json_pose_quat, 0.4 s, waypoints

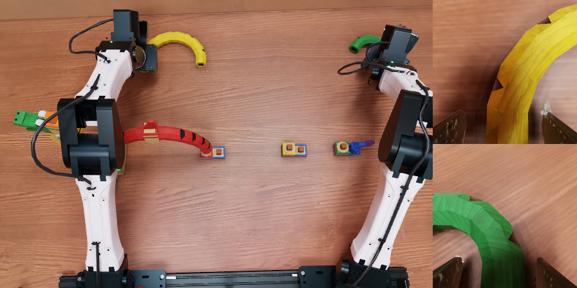R 573 -447 23, 58 -42 -70, -59 -81 -1, 53. L 598 229 26, 51 -1 -86, -3 -100 0, 55. Camera 19 24 908, 34 1 -94, -2 -100 -1
{"right": {"position": [0.573, -0.447, 0.023], "rotation": [0.117, 0.876, -0.289, 0.369], "gripper": 0.053}, "left": {"position": [0.598, 0.229, 0.026], "rotation": [0.003, 0.964, -0.013, 0.266], "gripper": 0.055}}

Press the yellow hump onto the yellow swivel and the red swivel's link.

{"right": {"position": [0.571, -0.446, 0.017], "rotation": [0.116, 0.878, -0.287, 0.365], "gripper": 0.054}, "left": {"position": [0.593, 0.229, 0.021], "rotation": [0.006, 0.965, -0.012, 0.262], "gripper": 0.054}}
